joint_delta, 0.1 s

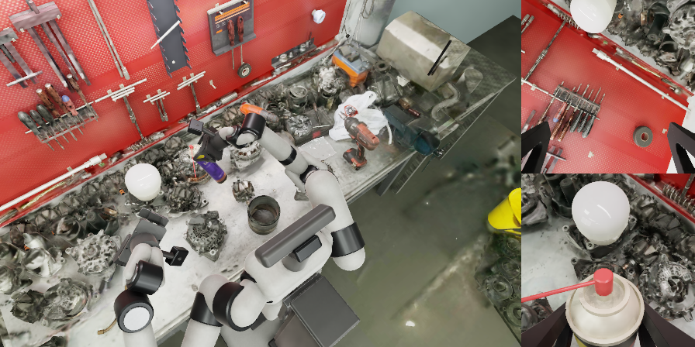R joints -24 21 -10 -136 37 90 -18, 478 -20 314, 44 61 -66, 76 -64 -9, 46. L joints 46 69 127 -142 27 -37 -87, 279 253 454, 79 -1 -62, -32 85 -42, 89. Camera -135 204 1232, 40 -32 -86, -60 -80 2

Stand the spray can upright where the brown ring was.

R534554552465513490476454
